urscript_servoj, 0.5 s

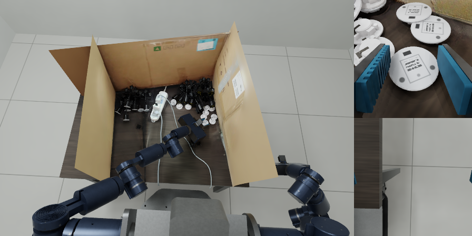R joints 121 -67 60 134 34 -127 -131, 311 -421 164, 32 2 -95, 4 -100 -1, 92. L joints -124 -125 135 -13 4 3 -8, 575 -111 20, 52 -67 -53, -79 -61 -1, 37. Camera 76 50 1221, 40 0 -92, 5 -100 2
servoj([2.1044, -1.1713, 1.0387, 2.3371, 0.6014, -2.2181, -2.2870]) # right
rq_move(1) # right
servoj([-2.1666, -2.1731, 2.3545, -0.2344, 0.0722, 0.0450, -0.1338]) # left
rq_move(152) # left

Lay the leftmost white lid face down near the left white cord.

servoj([2.1063, -1.1673, 1.0464, 2.3361, 0.6074, -2.2187, -2.2918]) # right
servoj([-2.1613, -2.1701, 2.3485, -0.2406, 0.0832, 0.0460, -0.1318]) # left
rq_move(119) # left
